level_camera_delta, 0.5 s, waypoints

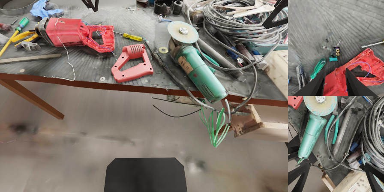R 291 147 298, -27 94 22, 64 0 77, 99. L -190 246 524, 0 100 1, 76 1 -65, 35. Base. Camera 329, 1 87 50, 100 -1 0

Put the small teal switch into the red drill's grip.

R500500500500500500500 L499571499498500500501 B500500500
